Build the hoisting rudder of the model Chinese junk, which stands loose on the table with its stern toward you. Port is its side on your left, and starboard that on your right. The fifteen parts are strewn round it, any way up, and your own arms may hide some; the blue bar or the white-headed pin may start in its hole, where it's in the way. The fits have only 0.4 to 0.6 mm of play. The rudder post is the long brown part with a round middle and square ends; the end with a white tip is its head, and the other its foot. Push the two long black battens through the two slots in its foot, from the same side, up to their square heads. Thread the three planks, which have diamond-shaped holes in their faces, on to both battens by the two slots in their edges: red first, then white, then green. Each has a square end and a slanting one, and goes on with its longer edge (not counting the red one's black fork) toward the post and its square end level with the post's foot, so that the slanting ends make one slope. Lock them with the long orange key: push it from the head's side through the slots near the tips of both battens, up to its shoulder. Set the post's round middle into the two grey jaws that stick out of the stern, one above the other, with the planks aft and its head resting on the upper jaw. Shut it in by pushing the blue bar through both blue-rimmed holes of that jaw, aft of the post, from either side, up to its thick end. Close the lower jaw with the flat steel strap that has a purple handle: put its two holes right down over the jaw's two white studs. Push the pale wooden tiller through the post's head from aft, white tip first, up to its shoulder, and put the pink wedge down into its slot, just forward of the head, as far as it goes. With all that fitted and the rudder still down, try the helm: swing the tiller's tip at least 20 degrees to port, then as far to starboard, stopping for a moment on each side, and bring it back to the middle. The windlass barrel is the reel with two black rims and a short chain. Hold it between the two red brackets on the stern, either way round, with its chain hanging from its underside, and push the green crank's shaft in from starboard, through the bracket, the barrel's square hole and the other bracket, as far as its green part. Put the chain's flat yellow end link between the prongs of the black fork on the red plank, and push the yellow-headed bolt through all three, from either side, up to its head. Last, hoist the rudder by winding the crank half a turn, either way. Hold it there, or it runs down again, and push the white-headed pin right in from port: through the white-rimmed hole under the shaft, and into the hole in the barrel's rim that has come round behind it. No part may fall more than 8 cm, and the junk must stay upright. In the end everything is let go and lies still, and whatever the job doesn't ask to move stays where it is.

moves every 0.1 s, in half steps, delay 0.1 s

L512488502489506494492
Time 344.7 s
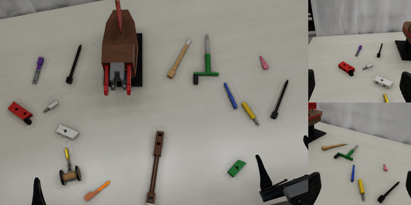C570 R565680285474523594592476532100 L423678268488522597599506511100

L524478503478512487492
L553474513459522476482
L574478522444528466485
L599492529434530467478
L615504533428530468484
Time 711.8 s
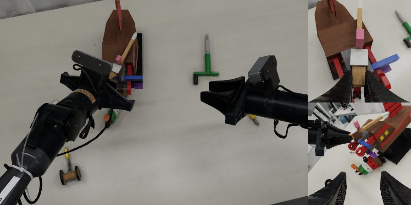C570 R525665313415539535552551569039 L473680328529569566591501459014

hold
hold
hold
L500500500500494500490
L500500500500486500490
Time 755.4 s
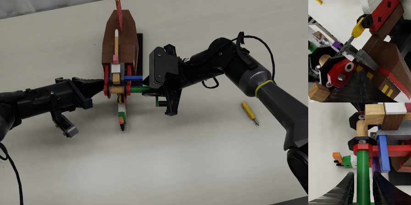C570 R493688323430572501500499600021 L468691328581541542441557558000

R542476500499504496500 L454484494519506511514
R565466499497508492500 L435474491537514523507
R597486501488522482500 L433464487556520538505
R619512504479536473500 L444458482565524545500
R629540503474548468504 L456456480570528548505
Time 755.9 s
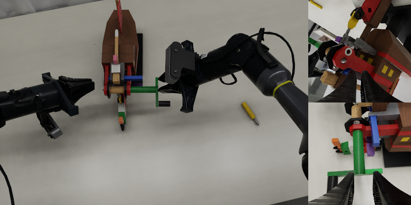C570 R508686325437578504510503599021 L459684325581540543443533576008

R631552501472554466500 L460458479570528548500
R630554497476558465505 L463462475568528549506
R630554495478560465500 L465464475568526549505
R632552493482562465500 L467466475568526551507
R632550491486564466500 L469466476568526551505
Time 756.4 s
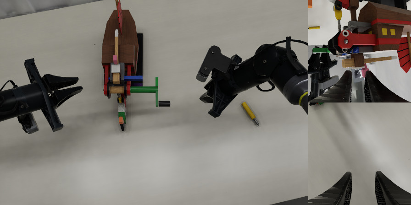C570 R535698322462592507549514586027 L455674320578542546461476589018

R631550487490564466500 L469468474566528553507
R629550485492562467500 L469470474566528553505
R615552485496556471500 L471472472565528555506
R601552485497550475500 L471472472565526555505
R568546493502534484500 L471472472563526555507
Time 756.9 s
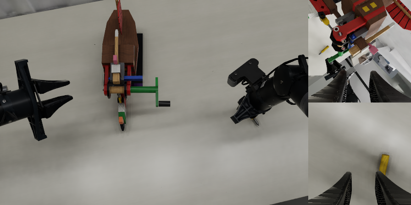C570 R560710317488599509582504557027 L452666314575545549496430571028

R542540500503522490500 L473474474563526557505
R520524505503512494500 L473476474563528559506
R509514505503506496500 L473478472563528559500
R504508503 L473478472561528559505
R502506502 L475480473561526561500
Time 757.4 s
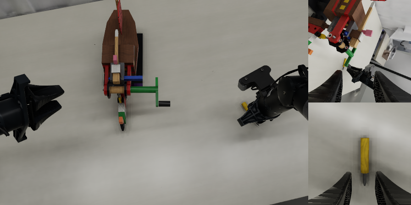C570 R565714317494599512587499550027 L449659307570548553537412531038

R500506502 L475482473561526561500
R500504502 L475482475560526562500
R500504502 L475484476558526564500
L477486477556526564500
L477488479556526566500
